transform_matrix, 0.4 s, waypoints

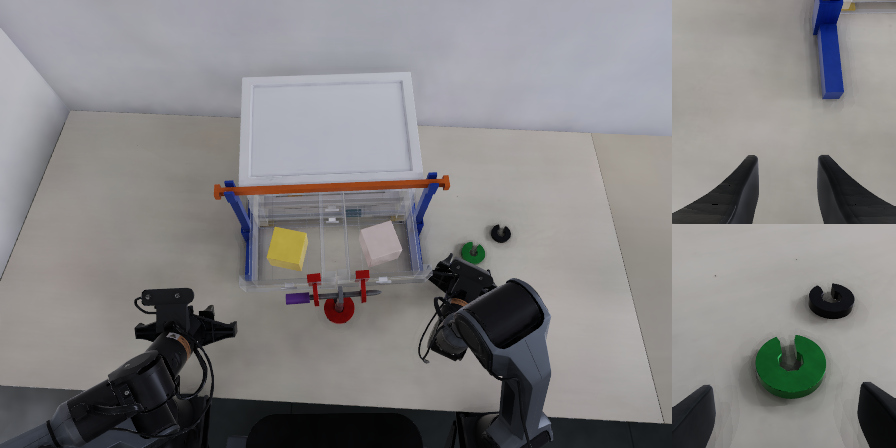R 328 -278 39, 81 -35 -47, -40 -92 0, 78. L 174 249 157, 60 3 -80, 7 -100 2, 31. Camera 10 -6 937, 41 2 -91, 5 -100 0
right matrix: 0.432 -0.401 0.808 0.328 -0.193 -0.916 -0.351 -0.278 0.881 -0.005 -0.474 0.039; gripper: 0.078
left matrix: 0.799 0.068 0.598 0.174 0.064 -0.998 0.029 0.249 0.598 0.015 -0.801 0.157; gripper: 0.031

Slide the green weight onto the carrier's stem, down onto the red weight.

right matrix: 0.432 -0.419 0.798 0.374 -0.204 -0.908 -0.366 -0.303 0.878 -0.004 -0.478 0.008
left matrix: 0.798 0.069 0.599 0.174 0.064 -0.998 0.030 0.249 0.599 0.015 -0.801 0.157; gripper: 0.032
